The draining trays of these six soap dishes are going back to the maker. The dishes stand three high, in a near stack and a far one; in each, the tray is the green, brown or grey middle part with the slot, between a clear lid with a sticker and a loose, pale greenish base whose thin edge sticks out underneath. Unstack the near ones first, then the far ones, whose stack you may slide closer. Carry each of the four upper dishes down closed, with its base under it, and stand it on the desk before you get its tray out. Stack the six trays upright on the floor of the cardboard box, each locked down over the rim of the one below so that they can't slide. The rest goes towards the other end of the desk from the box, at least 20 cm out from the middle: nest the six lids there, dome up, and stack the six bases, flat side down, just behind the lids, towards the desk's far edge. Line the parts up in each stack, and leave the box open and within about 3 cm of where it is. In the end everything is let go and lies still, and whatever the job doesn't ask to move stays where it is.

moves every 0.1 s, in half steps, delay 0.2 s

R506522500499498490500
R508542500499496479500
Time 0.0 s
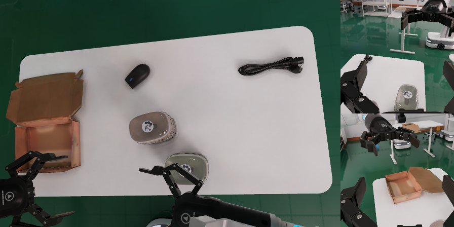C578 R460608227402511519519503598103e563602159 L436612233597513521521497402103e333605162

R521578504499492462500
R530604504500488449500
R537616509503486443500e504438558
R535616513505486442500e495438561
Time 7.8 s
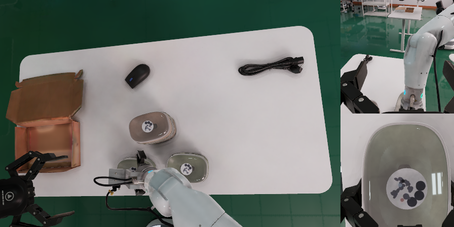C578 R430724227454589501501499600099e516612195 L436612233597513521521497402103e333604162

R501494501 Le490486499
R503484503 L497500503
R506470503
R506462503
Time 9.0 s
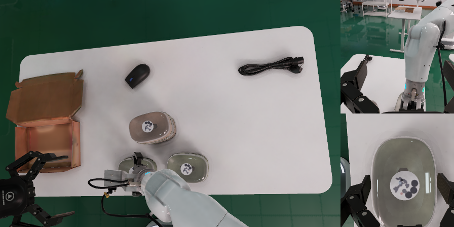C578 R429716227454589501501500600092e519606198 L436611234597513521521497402103e331602161

R510422513
R515392507500502500490
R554392529503506500490 L500520497500502506500
R594410547504508499490 L503540494498502513500
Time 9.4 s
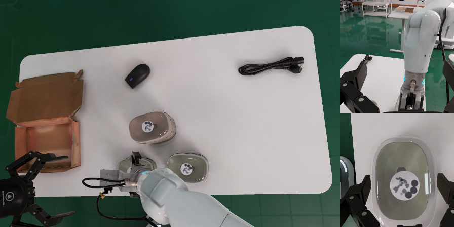C578 R429702227454589500502501600092e523600200 L436612233597513521521497402103e331601161

R637450545503514497490 L503576492498504524500e494482508
R651480534501516499490 L501600490498506533500
R662502517499518496490 L499618490498508538500
R663506508497520497490 L500620492498508538500
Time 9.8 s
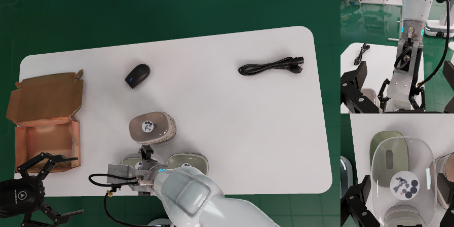C578 R449689235453588505508499600092e538591197 L437626231594528517518498402103e331599163

R660506494499518499490 L501624490498510538500
R663508486497520497490 L504622490500510537500
R661508467497520497490 L504622496501510538500
R660508457497520497490 L504624499501510538500
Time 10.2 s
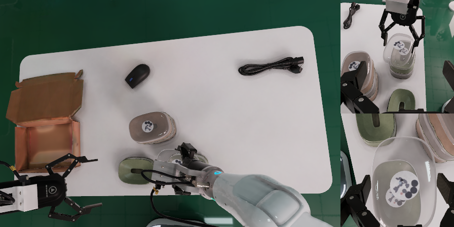C578 R478689235454588510518499598092e555588183 L436653229583554511513500401103e333598169

R662510459497518497490 L506622506500510537500
R660510466496520499490 L510622507498512538500
R644540473496520499490 L513620504498512538500
R626568477496516499490 L514620497500512537500
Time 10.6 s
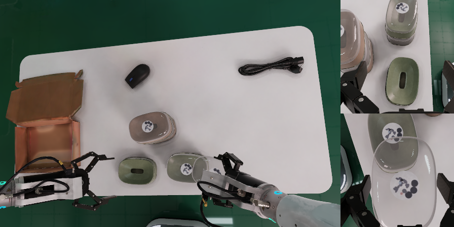C578 R507689230455588514528499596092e566585169 L434680229565576506507501400103e340601178

R579604481496512499490 L514614486500512534500
R538624488496508499490 L514608477498510533500
R504608490 L513582487498508524500
R497580500 L513558499498508516500
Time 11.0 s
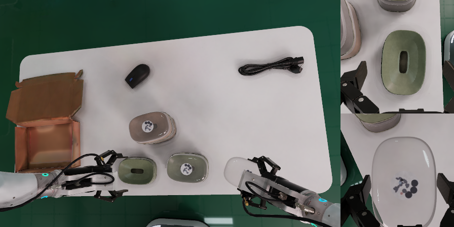C578 R525706229458589518535498594092e567589164 L434704228543590502502501400103e352605188

R493540504 L507530504499504507500
R490516496 L507508499
R494504494
R500502494
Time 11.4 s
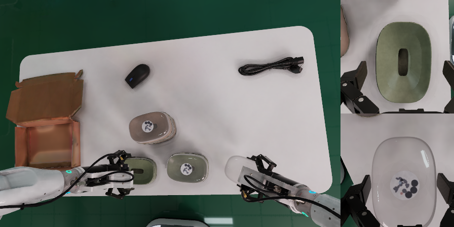C578 R525715230458589517536499593092e563596168 L435711228537593500498500400103e359607192

R500502494
R500502494
R500502494
hold
hold
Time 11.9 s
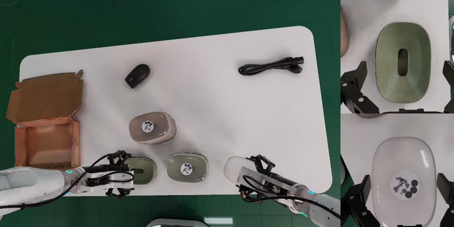C578 R525716229457589516535500594092e562596168 L435711228537593500498500400103e360607192

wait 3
R497508500 L503518497500502500500
R494518500 L507536496500506500500
R493524499 L504540496
R494524500 L503534500
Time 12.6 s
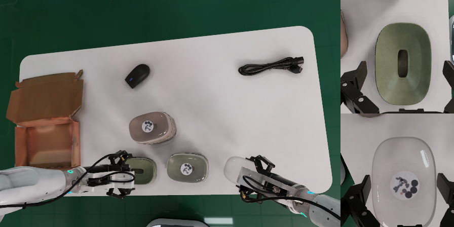C578 R525717229458589516536500593092e562597168 L436714227537593499495501400103e361608192

R496522501 L500526503
R494522503 L500522500
R494514503500500503514 L500518500
R494504503500500503512 L499518501
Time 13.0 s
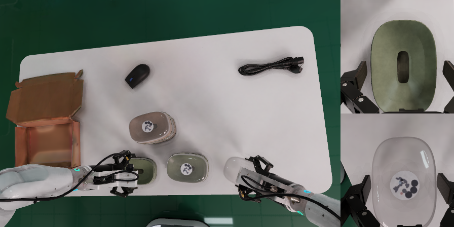C578 R525722229458589516535500594092e560599169 L436719228537593498495500400103e363611192

R494498503501500501510 L499512501
R494498506 L499508501
L499506501501500501480
L499504501501500501480
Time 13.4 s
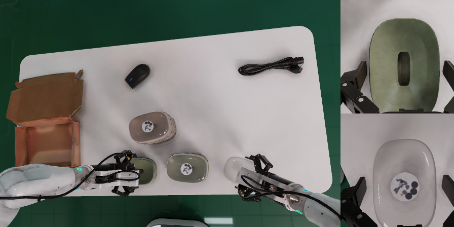C578 R525722229457589517535499594103e559600170 L436722228537593498495500400103e364611192

L501500501500500500485
L500500500500500500487
L499500501500500500487
L499500501500500500487
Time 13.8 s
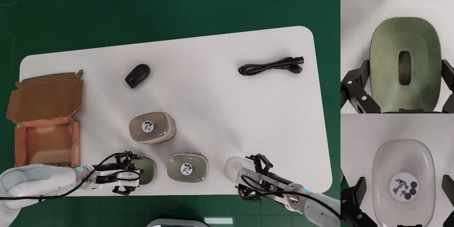C578 R525722229457589517535499594103e559600170 L436722228537593499495500400096e364612192

hold
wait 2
R503486503 L499488504
R507472504 L499474510
R501448507 L496452513501498499490
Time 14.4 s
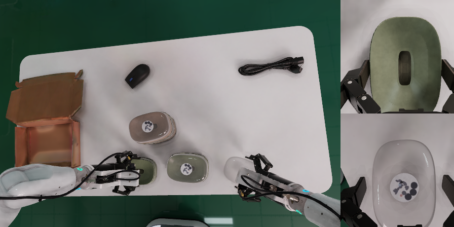C578 R524722229457589517535499594103e560599169 L436722228536593498495500400096e363611192

R493432507499498499500 L490438513501496499490
R453424507501492499500 L448440518500484500490
R419424506503490497500 L411446526501474501490
R392432505504486499500 L374464531503466503490
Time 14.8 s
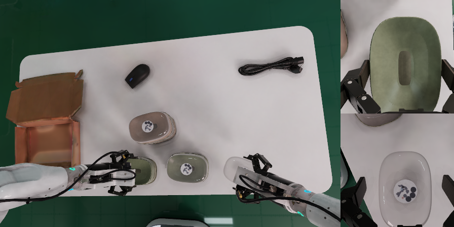C578 R519710229456589515534501594103e563594169 L434711230538593500500500400096e358607191

R390442508504484499500 L364476533501464501490
R384446524503484500500 L358482533499462501490
R377444537503484500500 L361482533499460501490
R371442546504484499500 L363482534501460501490
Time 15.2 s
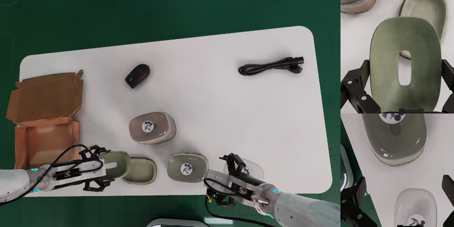C578 R497699229456589511526501596103e562590174 L410704236536593509524500403096e344601183

R367442544503482500500 L363482531501460501490
R367442536503482500500 L363482531499460501490
R368444529503484500500 L364482533499460501490
R368444512503484500500 L367480533500460500490
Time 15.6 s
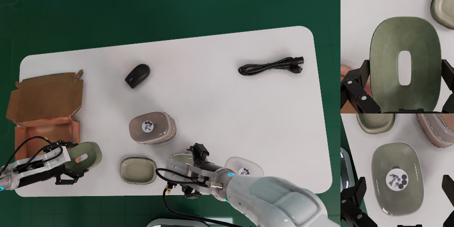C578 R472689236455589507518501598103e551588188 L383701243532593519549500413096e335596175

R370444502503484500500e417488562 L368478531500460500490
R371452483503482500500e418492553 L372492527501462501490
R370462468503484500500 L380506523501464501490
R393506460503486500500 L411548515500472500490
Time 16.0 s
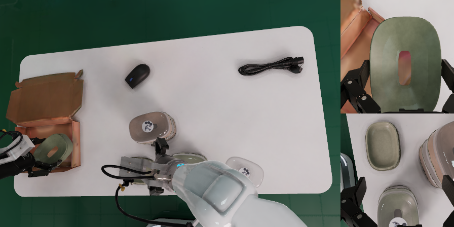C578 R447679237454589504509501600103e536586200 L358698249526593527571500430096e331593171

R415542460503488500500 L441578511500480500490
R454594456499494499500 L480578505499490499490
R475620455 L499562507
R496632465 L507532510
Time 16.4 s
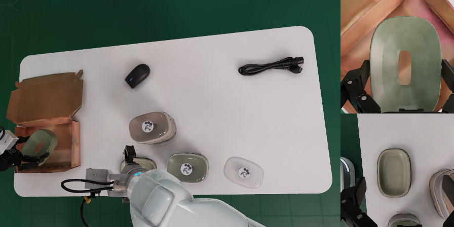C578 R430685230454589502502498600103e525591204 L343709251521593530581501441096e332595171

R500628475 L507512507
R501598493 L504500507
R501570504 L501498504
R499532510 L503498503
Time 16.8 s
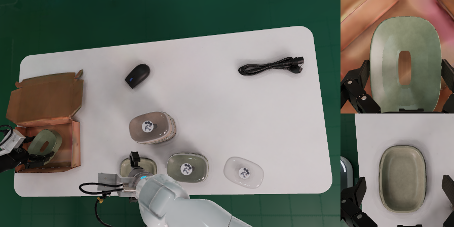C578 R430709226454589501501499600103e522603200 L343714252521593530581501441096e335598173

R499510501
hold
hold
hold
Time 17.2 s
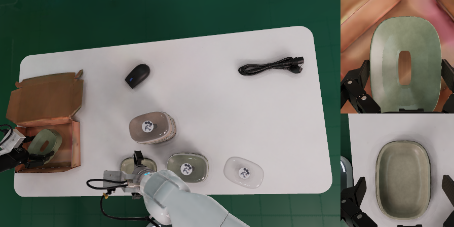C578 R430713227454589501501500600103e520606198 L344713253521593530581501441096e335598174

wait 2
R499516499 L500512500
R497530497500504500500 L501522499
R499532496 L504532496
R500528494 L504532499
R501524499 L503528500
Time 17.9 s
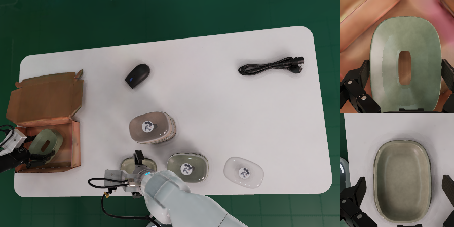C578 R429717227454589502503500600103e519608197 L343717253521593530581501441096e336600174

R500522497 L504522501
R499518499 L504514501
R499516499 L504512501
R500508500500500500472 L501506501
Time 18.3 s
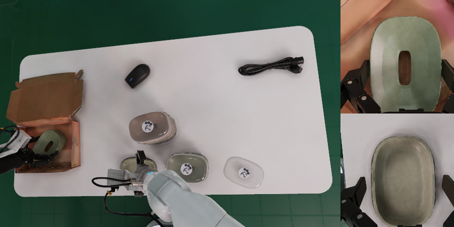C578 R430721227454589502503499600103e518610196 L343721253521593530581501441096e338602176

R500502500500500500472
R500500500500500500479
R500500500500500500489
R500500500500500500489
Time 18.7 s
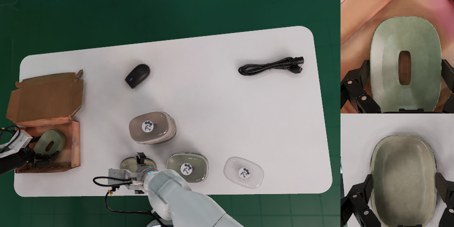C578 R430722227454589502503499600087e517610196 L343722253521593530581501441096e339602176

R500500500500500500489
R501480507
R504458516
R503414517
R503386514
R503366523
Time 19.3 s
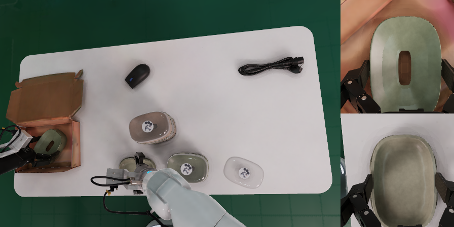C578 R429714227454589501504501600087e519606199 L344722253521593530581501441096e339602177

R507360533
R524364547504502499490
R541372555504506499490
R584414557504514499490
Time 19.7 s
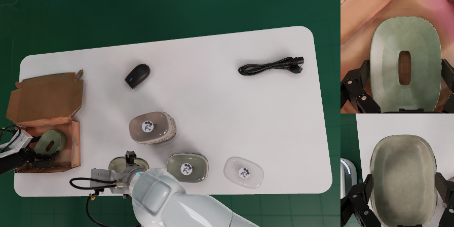C578 R430688231454589501503501600087e524593203 L344722253521593530581501441096e339602177

R616448552503520500490
R645492545500526497490
R650508544500528497490
R648518537499532499490
